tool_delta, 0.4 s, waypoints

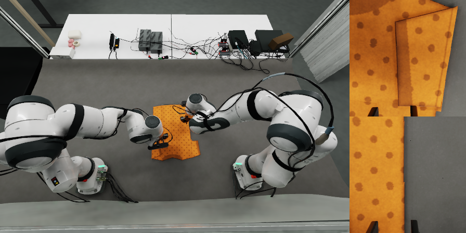R 124 993 377, 1 100 0, 100 -1 6, 34. L -96 991 241, 0 100 -2, -98 -1 -19, 34. Camera 1060, 2 92 39, 100 -2 0

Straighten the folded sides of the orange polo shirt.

R494505496501501501499 L501505497501498499501
